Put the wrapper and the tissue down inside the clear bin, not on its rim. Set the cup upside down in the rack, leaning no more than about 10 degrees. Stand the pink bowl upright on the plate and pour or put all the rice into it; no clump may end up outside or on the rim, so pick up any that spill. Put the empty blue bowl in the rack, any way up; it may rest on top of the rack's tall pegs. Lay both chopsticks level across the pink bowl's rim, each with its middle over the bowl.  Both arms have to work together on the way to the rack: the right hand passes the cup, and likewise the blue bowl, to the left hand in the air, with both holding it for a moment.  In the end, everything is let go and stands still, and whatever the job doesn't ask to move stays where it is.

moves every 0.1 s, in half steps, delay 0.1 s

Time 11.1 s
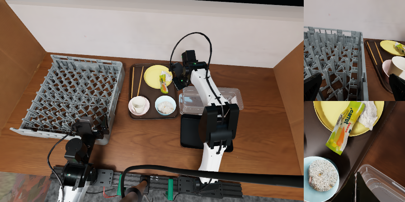C562 R536680368483593532586498551001 L436668320511516598599493490091

R499482504505500506500
R497482503505500504500
R497482503505500504500
R497482503505498504500
R497486503503500503500
R499496502502500501500
R500500500
hold
R499496502
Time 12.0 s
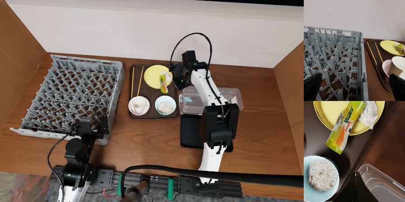C562 R536681368482593531586499551000 L436668320511516598599493490091

R500490506
R498488506
R499490504
R499490504
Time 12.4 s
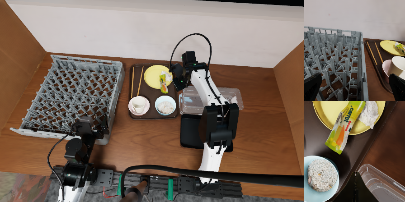C562 R536681368482593532586499551000 L436668320511516598599493490091

R499490502
R499490502
R499490502
R499490502
R499490502
R499490502
R499490502
R499490502
R499490502
R499490502
R499490502
R499490502
R499492502
R499492502
R499492502
R499492502
R499492502
R499492502
R499492502
R499492502
R492484512502506501514
R484478525506512502508
R470474545507526504517
R455482560507540504513
R442508556501548504526
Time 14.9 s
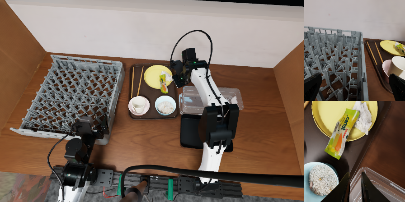C562 R535676372483591537589498545018 L436668320511516598599493490091

R439534545491556504519
R446542542491560504526
R451536552495562503518
R462540551499554502516
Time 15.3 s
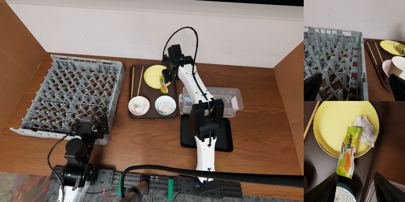C562 R524679379490592538597501525053 L436668320511516598599493490091

R468548551501546502508
R481562544502532501500
R487570544502522501500
R493580531501512498500
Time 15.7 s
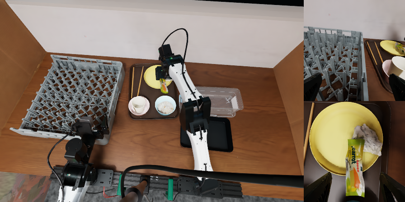C562 R519686387496592540600502506065 L436668320511516598599493490091

R495584517497508497500
R498588501493504496500
R501602490487504494500
R502598486485504494500
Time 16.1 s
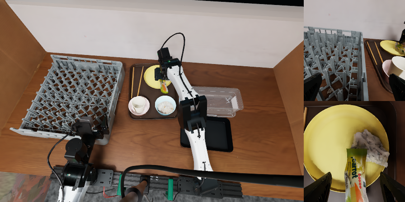C562 R518693391496590543600503503065 L436668320511516598599493490091

R501582488487504494500
R498558491493504496500
R498542493495504496500
R499536489493502496495
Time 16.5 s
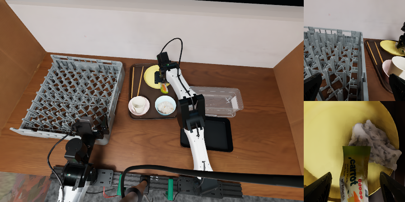C562 R518701391497592540600503503065 L436668320511516598599493490091

R498530491493502494495
R498530491495502494493
R498530493495502496493
R496530491495502496493
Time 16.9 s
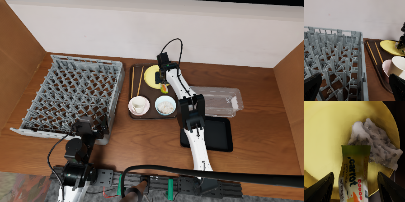C562 R519701390497592540600502502057 L436668320511516598599493490091

R496528493495502496493
R496528493495502496493
R496528493495502496493
R496528493495502496493
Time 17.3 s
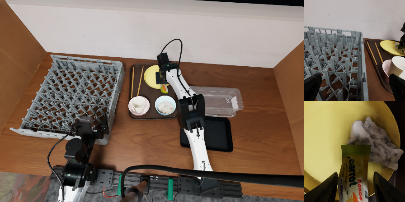C562 R519702390497592540600502502045 L436669320511516598599493490091

R496528493495502496493
R496528493495502496493
R496526493495502496493
R496526493495502496493
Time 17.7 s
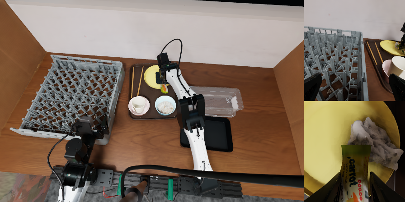C562 R519702390497592540600502502036 L436669320511516598599493490091

R497522495495502496493
R499516496497502497493
R499514498497502497493
R499514498499502498493
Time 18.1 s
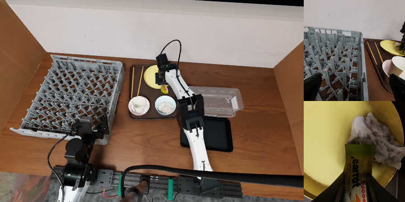C562 R518703390498592539600501502026 L436669320511516598599493490091

R500514500499502498493
R501514498496502499493
R502514499498500499493
R502514501498500499495
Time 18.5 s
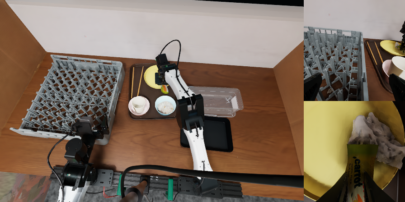C562 R518703390498592539600501502021 L436669320511516598599493490091

R502514499498500499506
R501484498500500500500
R501454498502500501500
R505418483
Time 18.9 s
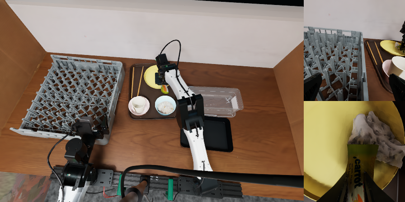C562 R518703389498592538600501502020 L436669320511516598599493490091

R507380475
R520354466510492503500
R533344460511484505500
R537368452511462505500
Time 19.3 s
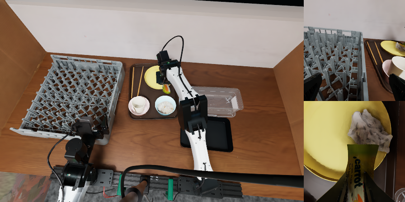C562 R520692383499593536600500503020 L436669320511516598599493490091

R544396448509444505500
R544422442505430504500
R537432438503420503500
R540442441506414500500
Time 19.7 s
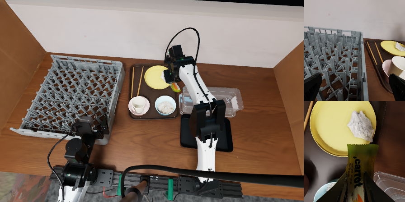C562 R529677374487593534595502530020 L436669320511516598599493490091

R547448447508412500500
R558450459515412498500
R565450469520410497500
R567460472520410497500
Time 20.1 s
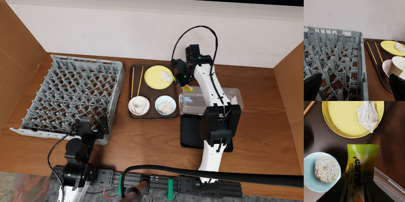C562 R538673368477593528580501560020 L436669320511516598599493490091

R567466476520410497500
R567470484521410500500
R569484487521408500500
R568506482516416501500
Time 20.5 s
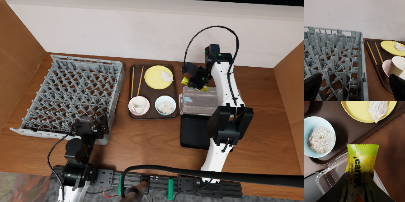C562 R553669361469593519547498588020 L436669320511516598599493490091

R569514479514422502500
R565526471508442502500
R565538465502458501500
R551542463494474500500
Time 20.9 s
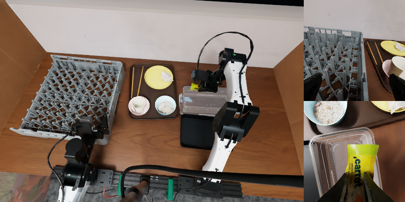C562 R564673357465593510522498598020 L436669320511516598599493490091

R537548459487484500500
R508536479490490499500
R487524496494492498500
R485514502
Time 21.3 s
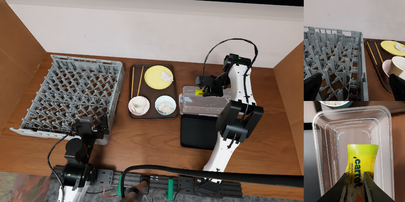C562 R569678353466594504515501599020 L436669320511516598599493490091

R487512500
R492512500
R494512498
R494512498
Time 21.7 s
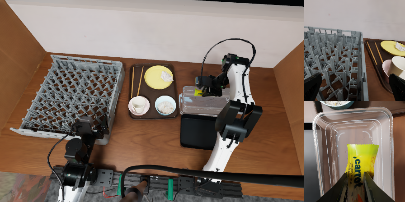C562 R569679353467594503513501599020 L436669320511516598599493490091

R494512498
R494512498
R494510498
R494510498
R494508498
R494508498
R494508498
R494508498
R494508498
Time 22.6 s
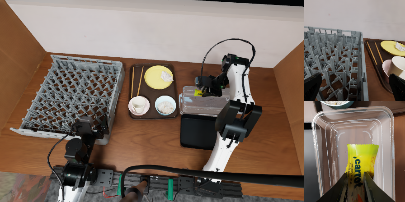C562 R569679353467594502513502599020 L436669320511516598599493490091

R494504498
R496502501
hold
hold
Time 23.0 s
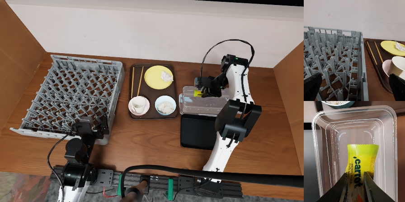C562 R568680352466594501513503599020 L436669320511516598599493490091

hold
hold
R498498501
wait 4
R498502501504500501500
R497506503
R498536499
R498558501501502502500
R495568494
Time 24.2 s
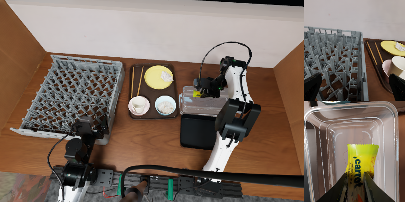C562 R568685354466594503513501599020 L436669320511516598599493490091

R496566493
R498562493
R498562493
R498548491
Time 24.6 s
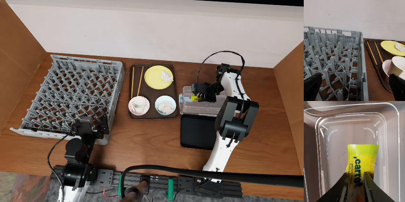C562 R568697354466594504513500599020 L436669320511516598599493490091

R500536492
R502516494
R501508496
R501504496498500499518
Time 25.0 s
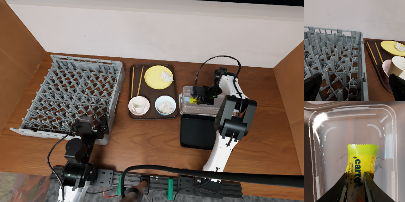C562 R567702353465594503513501599020 L436669320511516598599493490091

R501502498498500499518
R501502498498502499510
hold
hold
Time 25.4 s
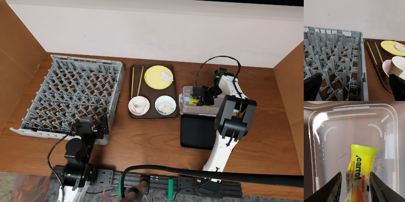C562 R567703353465594503513502599037 L436669320511516598599493490091

hold
R502468501502500501500
R503438505506500500500
R504380514515500498500
R506326529526502497500
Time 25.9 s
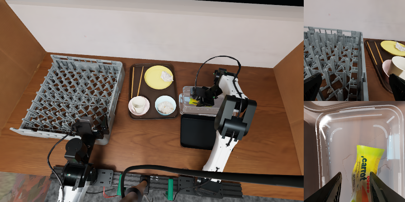C562 R567701351464593499513506599037 L436669320511516598599493490091

R495314538529504500500
R483326543529506507500
R452386563523514515507
R427434585519522522507
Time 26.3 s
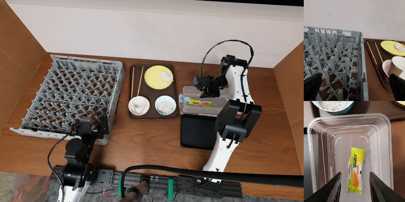C562 R566678355463592507514498599039 L436669320511516598599493490091

R404470599512530529509
R395492601504536535506
R394492600502542536509
R395482601501544538507
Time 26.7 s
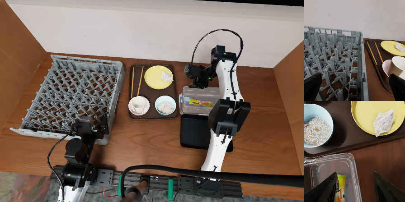C562 R551676371453586519524492597051 L436669320511516598599493490091

R397480597501544538509
R395488594499544537506
R401516583494544536509
R406538579490546533506
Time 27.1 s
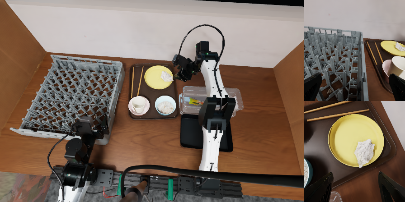C562 R533677388445576534543491590062 L436669320511516598599493490091

R427546570490542526506
R448556562488536519500
R481556542485528510500
R503538532489522503500
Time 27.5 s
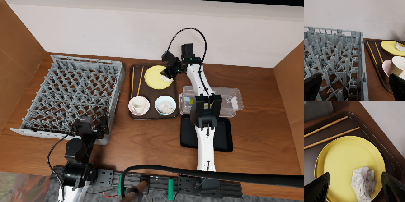C562 R519686399442570542557498582070 L436669320511516598599493490091

R513512520496516499500
R513500514501510498500
R511492512502508499500
R509492511502506499500
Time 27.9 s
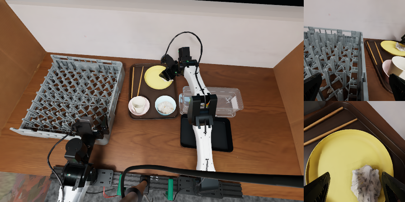C562 R519692400444572541561503579070 L436669320511516598599493490091

R510494509502506499500
R510494509502506499500
R508494507
R509496505
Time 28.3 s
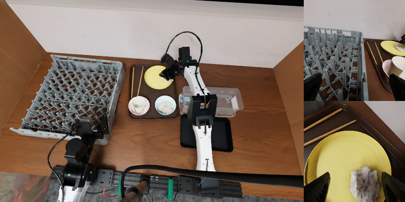C562 R519692401444571542561502579070 L436669320511516598599493490091

R509496505
R509494505
R509492505
R509492505
R509494505
R509494505
R509494505
R509492505
R509492505
R509492505
R509492505
R509492505
R509492505
R509492505
R509492505
R509492505
R509494505
R507494504
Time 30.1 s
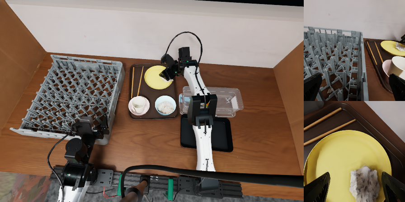C562 R519692401444572542562502578070 L436669320511516598599493490091

R507492504
R505490504
R505490504
R508490509504500495500
R511492514507500490500
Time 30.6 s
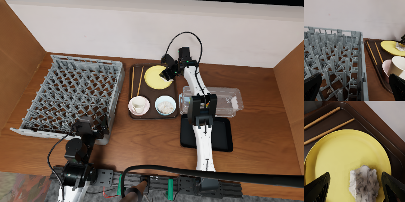C562 R519693401445572542563502578070 L436669320511516598599493490091

R513502527513500483500
R513516535517498476500
R508544529513498479500
R505564520508498481500
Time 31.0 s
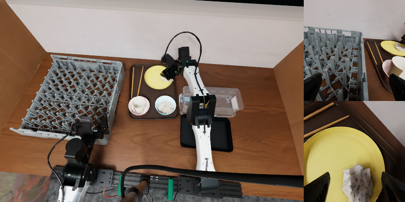C562 R521695404450574545563496577070 L436669320511516598599493490091

R503572511501498488500
R503576503496498491500
R503560503497498495500
R502536509
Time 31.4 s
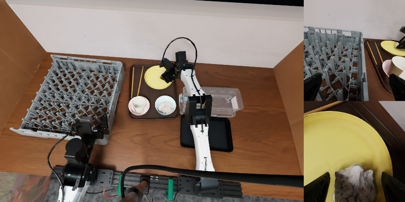C562 R521706405454577545563493578070 L436669320511516598599493490091

R500514506502502499500
R503516503498506499500
R505520497496504499495
R506518495494504498495
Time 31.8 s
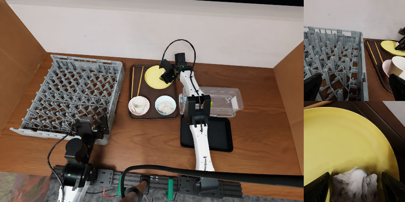C562 R521707406453576546563492577068 L436669320511516598599493490091

R506518495494504498493
R506518495494504498493
R506516495494502498493
R504516495496502499493
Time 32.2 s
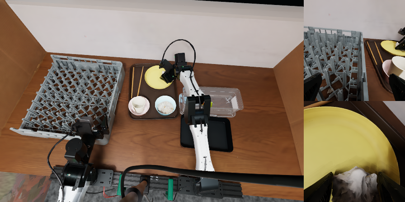C562 R521708406454576546563492577059 L436669320511516598599493490091

R505514497496502499493
R506516495497502497493
R506516495497502497493
R506516495497502497493
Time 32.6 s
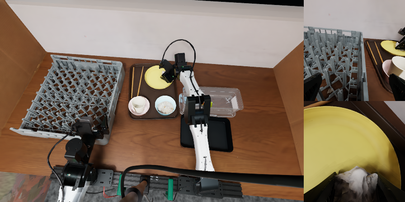C562 R521708406453576546563493577047 L436669320511516598599493490091

R506516495497502497493
R507514496497502497493
R508514494495502496493
R508516494495502496493
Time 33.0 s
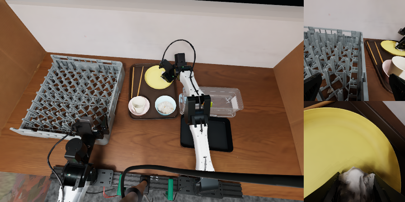C562 R520708406453575546563492577040 L436669320511516598599493490091

R508516494495502496493
R508516494495502496493
R508516494495502496493
R508516494495502496493
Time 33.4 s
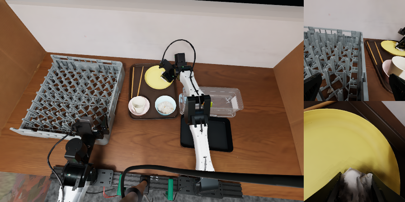C562 R520707406453575546563493577035 L436669320511516598599493490091

R508516494495502494493
R508516494495502494495
R508516494495502494495
R512492489495502494506
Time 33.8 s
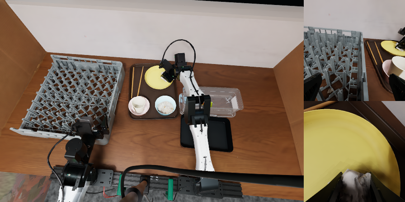C562 R520707406453575546563493577033 L436669320511516598599493490091

R513468485495502494500
R519418477499502498500
R524370474507502498500
R544340463509506498500
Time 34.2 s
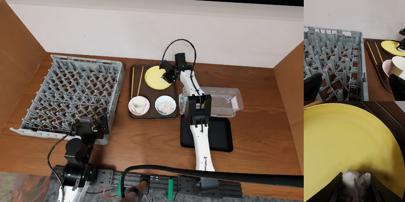C562 R521707402454579541564497577033 L436669320511516598599493490091

R559316455513512498500
R579324436509520496500
R589350418502526494500
R606388414493530494500
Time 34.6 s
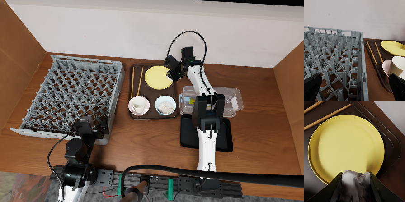C562 R528686392458580543568496573032 L436669320511516598599493490091

R618416418490532493500
R639442430490532491500
R654456437491530489500
R660454445495528488500
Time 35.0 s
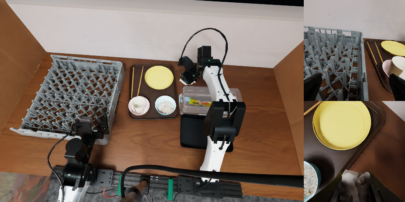C562 R547676378468586540579500562032 L436669320511516598599493490091

R658448451498526487500
R656450452496524486500
R655456454496524486500
R653464462498522487500
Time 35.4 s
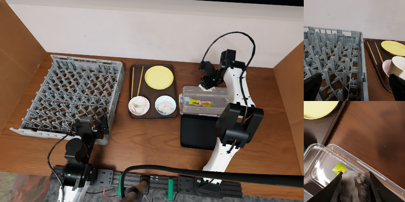C562 R573676367478592534588503547032 L436669320511516598599493490091

R649482462496520486500
R621500463500512492500
R597516468506504493500
R558514473507496498500
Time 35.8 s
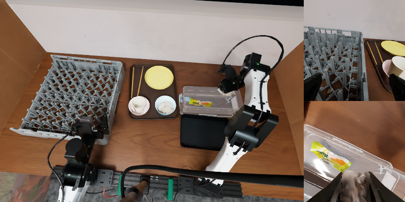C562 R597676359488593533594500535032 L436669320511516598599493490091

R527508472506492502500
R501510490501492502500
R485520502498496501500
R490510507
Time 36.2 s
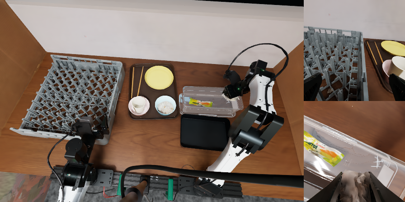C562 R600681355487594531593502536032 L436669320511516598599493490091

R493508504
R496506505
R499504504
R499504504
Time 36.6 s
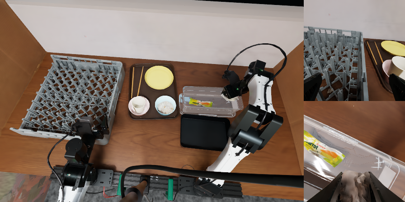C562 R600681355486594530593502537032 L436669320511516598599493490091

R499504504
R499504504
R499504504
R499504504
R499504504
R498504501
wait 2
